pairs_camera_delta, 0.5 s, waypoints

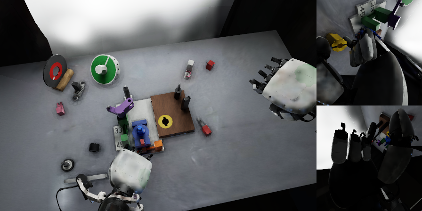R 271 -19 507, -31 35 89, 67 74 -6, 34, tips 43 104 69, 46 44 74, 27 74 4, 40 74 -9, 51 73 -27. L -79 206 577, 33 49 81, 31 -86 40, 30, tips 35 -101 70, 35 -44 71, 12 -75 5, 24 -77 -10, 38 -77 -26. Camera 640, 0 -43 -90

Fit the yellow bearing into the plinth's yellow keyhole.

R: position x=+0 y=+0 z=+0 grip=+6 thumb thumb_x=+0 thumb_y=-1 thumb_z=+0 index index_x=+0 index_y=+1 index_z=+0 | L: position x=+3 y=-19 z=-34 rotation rx=+0.8 ry=+3.1 rz=+0.3 grip=-30 thumb thumb_x=+0 thumb_y=+0 thumb_z=+0 index index_x=+0 index_y=+0 index_z=+0
